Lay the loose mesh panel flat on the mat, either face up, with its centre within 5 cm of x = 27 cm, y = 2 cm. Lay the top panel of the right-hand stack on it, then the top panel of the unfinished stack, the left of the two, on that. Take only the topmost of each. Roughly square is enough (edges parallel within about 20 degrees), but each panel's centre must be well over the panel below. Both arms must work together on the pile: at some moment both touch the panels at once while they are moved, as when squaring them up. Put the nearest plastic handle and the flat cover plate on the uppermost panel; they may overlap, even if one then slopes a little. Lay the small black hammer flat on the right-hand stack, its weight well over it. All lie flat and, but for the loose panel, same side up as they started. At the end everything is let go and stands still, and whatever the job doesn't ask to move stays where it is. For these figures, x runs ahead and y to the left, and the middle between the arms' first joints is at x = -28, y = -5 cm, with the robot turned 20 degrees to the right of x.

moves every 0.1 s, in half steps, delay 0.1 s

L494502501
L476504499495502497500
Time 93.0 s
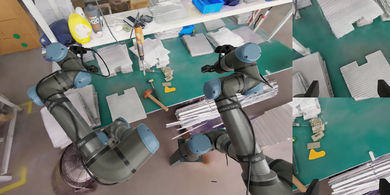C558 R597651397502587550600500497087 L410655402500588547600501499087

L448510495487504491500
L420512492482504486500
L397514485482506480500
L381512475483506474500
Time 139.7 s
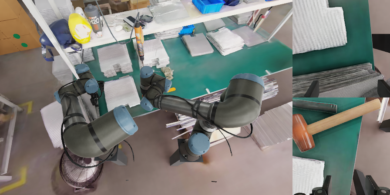C558 R498719389500600500546500411054 L406718383503598482519482403087

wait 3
R509506514
R536522552497504505500
R577542602492508509500
R614558632491512513500
R633562636493510513500
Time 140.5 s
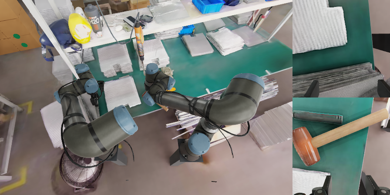C558 R510726404496600496542498409054 L406718383503598482519482403087

R630556615495510513500
R595540575496506509500
R544516534499504506500
R509502508
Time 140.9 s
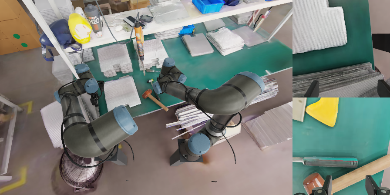C558 R529734420489599494538499407054 L406718383503598482519482403087

hold
hold
hold
R503502523502498498500
R516514581505494495500
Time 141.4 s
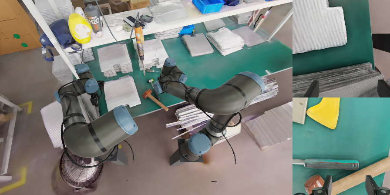C558 R529734420489599494538499407054 L406718383503598482519482403087

R538534653508486491500
R563556701507482487500
R584572707507480485500
R590576680505482487500
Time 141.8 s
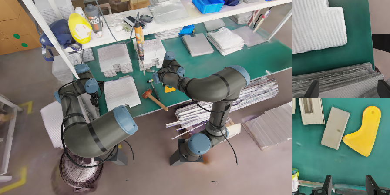C558 R536740448495600498545501411054 L406718383503598482519482403087

R571558621502488490500
R536530554501494496500
R510508512
hold
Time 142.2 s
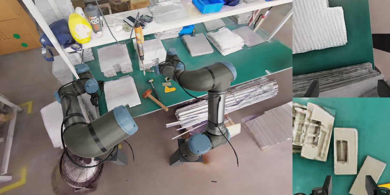C558 R547750467500600500552500414054 L406718383503598482519482403087

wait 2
R503508505
R506516509500502500500
R506524511
R504524509500504500500
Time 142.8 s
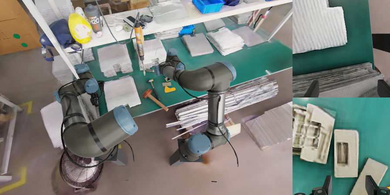C558 R548751469500600500551500414054 L406718383503598482519482403087

R501524504
R502522502
R500524498
R500524498
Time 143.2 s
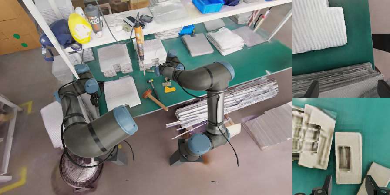C558 R548754469500600500550501413054 L406718383503598482519482403087

R500518498498500500460
R500508498498500500460
R500502498498500500460
R500502500500500500463
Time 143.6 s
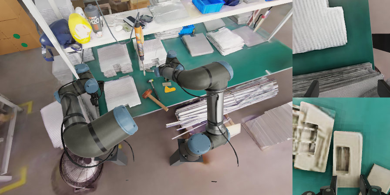C558 R548757469500600500550500413035 L406718383503598482519482403087

R500500500500500500466
R500498500500500500466
R500470498500500500466
R500440500
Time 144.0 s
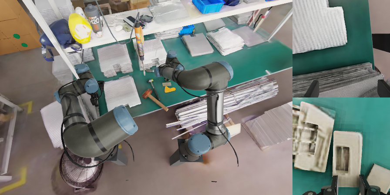C558 R548756469500600499550499413034 L406718383503598482519482403087

R503408476
R507400448
R505432454
R500472480
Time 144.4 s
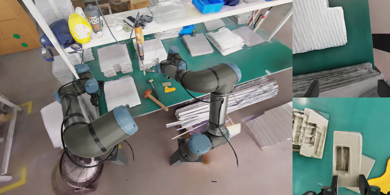C558 R549739463500600500550500414034 L406718383503598482519482403087

hold
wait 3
R489500494
R459496471507500497490
R421490439513500495490
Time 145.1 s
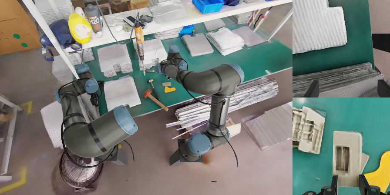C558 R547740462500600500550500413034 L406718383503598482519482403087

R387484403522500494490
R372482376525500497490
R370482349530500502490
R383484335531500506490
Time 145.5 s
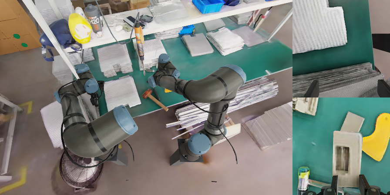C558 R528738443503599513550510414034 L406718383503598482519482403087

R404486331532500511490
R428490336529502516490
R453494351527502520490
R472498376520502521490
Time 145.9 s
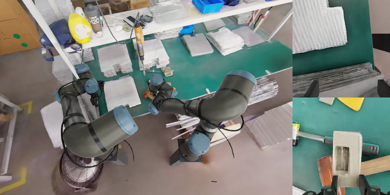C558 R510736409494594534547533418034 L406718383503598482519482403087

R486500407515500517490
R493498443510500512490
R497498475505500505490
R499498496
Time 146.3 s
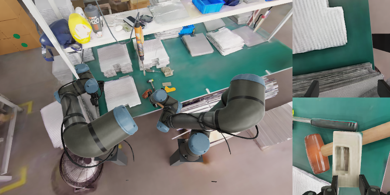C558 R508736397487590541544542421034 L406718383503598482519482403087

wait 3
R493498503
R480496510496500499490
R458496518492502498490
R433496527489502496490
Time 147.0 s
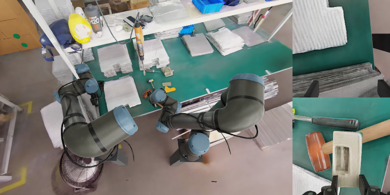C558 R506736398487591540544541420034 L406718383503598482519482403087

R413498535487504495490
R399498545485504495490
R391504551481506494490
R386510558479506494490
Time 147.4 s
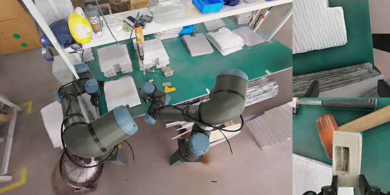C558 R490735404491594532544533416034 L406718383503598482519482403087

R385516562479508494490
R387520562478508496490
R393526562476508495490
R404532562476508495490
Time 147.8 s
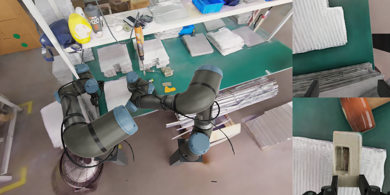C558 R468738416495598519541519411034 L406718383503598482519482403087

R414536560478508496490
R426536554482508496490
R437534546484506497490
R452530537486506497490
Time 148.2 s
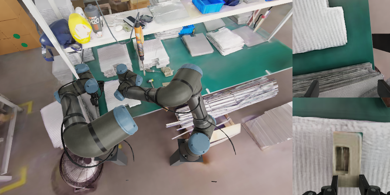C558 R451745427499600505536505407034 L406718383503598482519482403087

R466524528488504498490
R480516516492504498490
R493508507
hold
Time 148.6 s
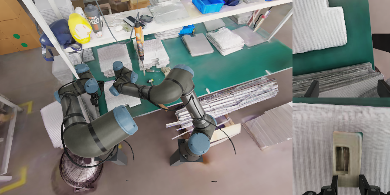C558 R447748431500600500534500406034 L406718383503598482519482403087

hold
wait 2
R500510500
R500520500
R500522500
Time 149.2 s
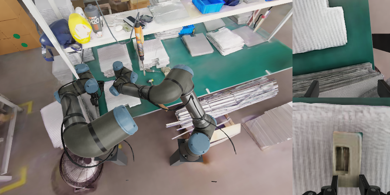C558 R447749431500600500534500406034 L406718383503598482519482403087

R500518500
R500510500500500500520
R500506500500500500520
R500500500500500500520
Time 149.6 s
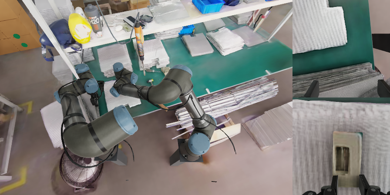C558 R446751431500600500534500406037 L406718383503598482519482403087

R500498500500500500513
R500464500
R500428500
R506408462
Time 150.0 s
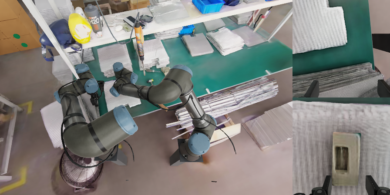C558 R447746431500600499534499406054 L406718383503598482519482403087

R513416425
R512452433
R504478472
hold
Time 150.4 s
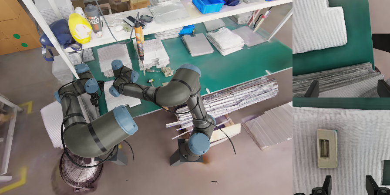C558 R448736421500600499534500406054 L406718383503598482519482403087

hold
R506500499502498498500
R526500495506496499500
R553500491512492500500
R581496484518488500500
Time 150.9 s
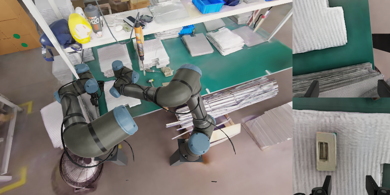C558 R451736421500600502535501406054 L406718383503598482519482403087

R606498479523486499500
R628500473525486499500
R641504468527486499500
R650506466527484497500
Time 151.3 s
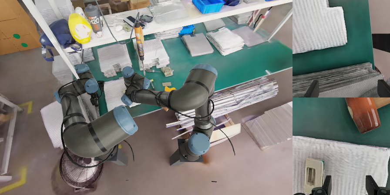C558 R472737417500599516543514411054 L406718383503598482519482403087

R648506463527486497500
R642508466525488497500
R623508468521490498500
R597506475517492497500
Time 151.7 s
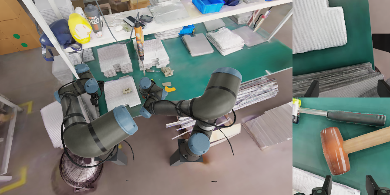C558 R499739410500595532550527418054 L406718383503598482519482403087

R562504484511494498500
R526500493506498499500
R504500499
hold
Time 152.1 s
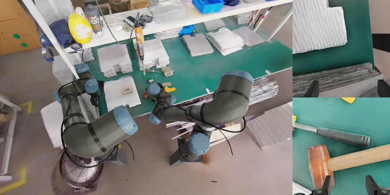C558 R509739408500593538553532421054 L406718383503598482519482403087

hold
hold
R506502511496502499500
R520506543490510498500
R543516587480520498500
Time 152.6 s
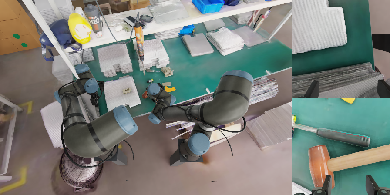C558 R510740410501593536551530420054 L406718383503598482519482403087

R572526627474530499500
R605536652467536501500
R634542662466540505500
R658546657467540510500
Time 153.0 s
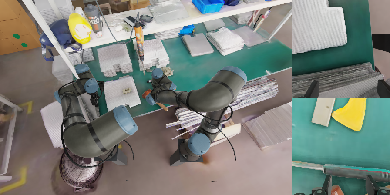C558 R528745436506598516532513406054 L406718383503598482519482403087

R660544635471536512500
R642538603477530514500
R597524563486520509500
R545512528495508505500
